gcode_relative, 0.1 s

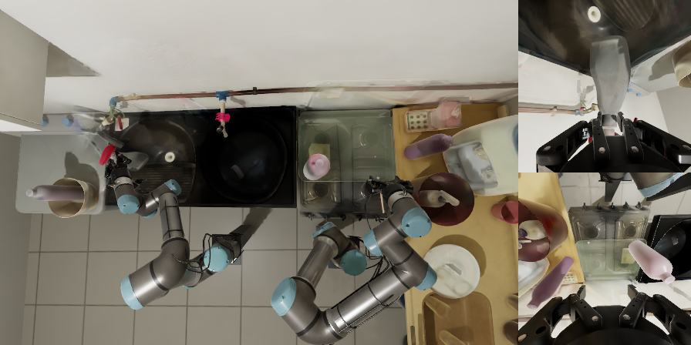R 368 -371 437, 48 0 -88, 0 100 -1, 88. L 465 790 308, 71 54 -45, -61 79 -4, 35. Camera 299 3 1531, 8 9 -99, 1 -100 -9

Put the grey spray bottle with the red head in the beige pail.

T2 G91 G1 X-5.7 Y3.4 Z9.3 A0.0 B0.0 C0.0 S0.0
